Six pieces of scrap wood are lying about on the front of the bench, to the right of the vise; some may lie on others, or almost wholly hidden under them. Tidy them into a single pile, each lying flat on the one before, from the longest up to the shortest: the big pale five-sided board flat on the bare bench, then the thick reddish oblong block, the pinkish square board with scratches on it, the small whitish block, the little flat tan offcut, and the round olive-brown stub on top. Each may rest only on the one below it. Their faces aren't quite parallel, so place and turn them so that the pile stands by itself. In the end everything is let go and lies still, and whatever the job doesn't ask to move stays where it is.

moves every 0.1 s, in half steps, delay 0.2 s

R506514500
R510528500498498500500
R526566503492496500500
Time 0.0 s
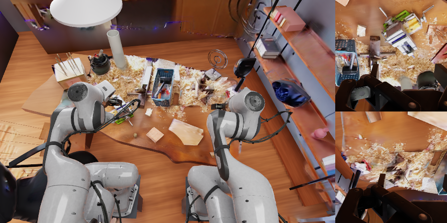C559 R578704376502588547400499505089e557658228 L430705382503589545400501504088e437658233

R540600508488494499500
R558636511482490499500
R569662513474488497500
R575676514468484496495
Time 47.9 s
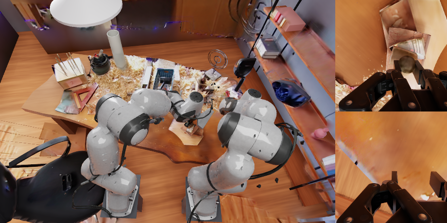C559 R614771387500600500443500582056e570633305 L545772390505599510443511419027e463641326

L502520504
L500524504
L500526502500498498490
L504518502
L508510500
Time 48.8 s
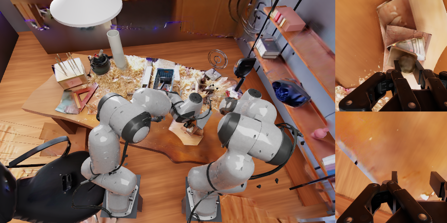C559 R614771387500600500444500583056e570633305 L544776390504600508444509418027e464643328

L506502500
hold
L500502498500500498524
L498500498500500500524
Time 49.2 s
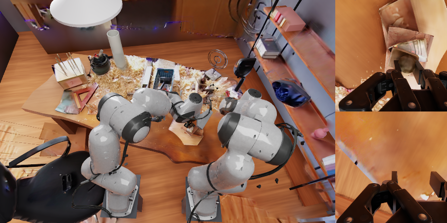C559 R614771387500600500444500583056e570633305 L545776391506599509444511418027e464643328

L496500498500500500524
L496498498500500500517
L494482496500500500508
L492468494
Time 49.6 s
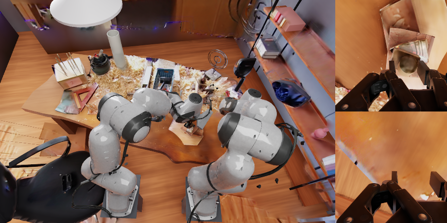C559 R614771387500600500443500582056e570633305 L545776391506599509444511418050e464643328

L488438491498500502500
L483410489496500504500
L469398488492500506500
L458394490488502507500
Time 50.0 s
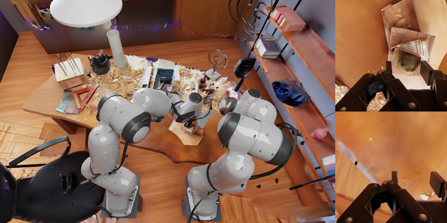C559 R614771387500600500443500582056e570633305 L545773391506599509445511417051e463641326

L440412493486504509500
L428430494484504509500
L430452493484504507500
L436468491486504505500
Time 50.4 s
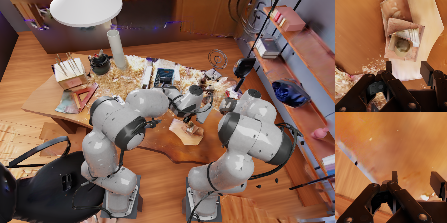C559 R614771387500600500443500582056e570633305 L539761392502600506445506416051e460638320

L457478488488506501500
L473484483492506502500
L483486479492506500500
L487486479494504500500
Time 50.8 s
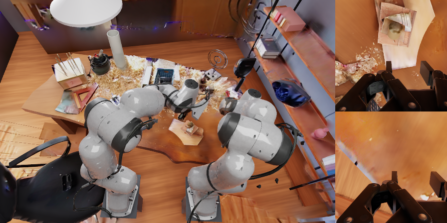C559 R614771387500600500443500582056e570633305 L533758393500600502445502416051e458637318

L487486479494504500500
L487486479494504500500
L489486483496504500500
L491488488
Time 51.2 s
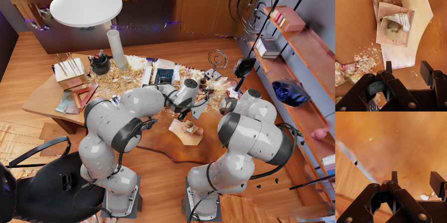C559 R614771387500600500443500582056e570633305 L532758392500600501445501417051e457636317

L494494494
L498498496
hold
L504504500
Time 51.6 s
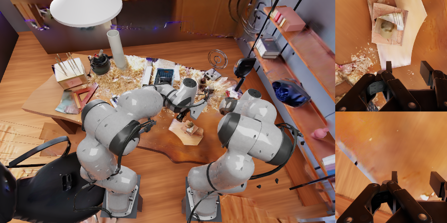C559 R614771387500600500443500582056e570633305 L531756390500600500444500417051e456636315

L504504502
L504502504
L504502504
L504502504
L504502502
L504502502
L504502502
L504502502
L504502502
L504502502
L504502502
L504502504
L506502504
L506500504
L504500504
L504500502
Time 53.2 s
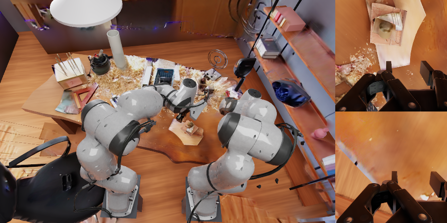C559 R614771387500600500443500582056e570633305 L531757390500600499444500417051e456636315

hold
hold
hold
hold
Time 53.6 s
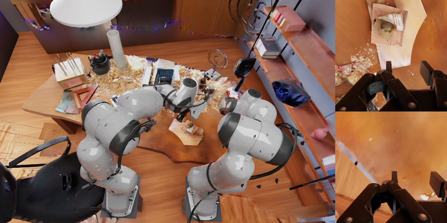C559 R614771387500600500443500582056e570633305 L531757390500600499444500417051e456636315

done
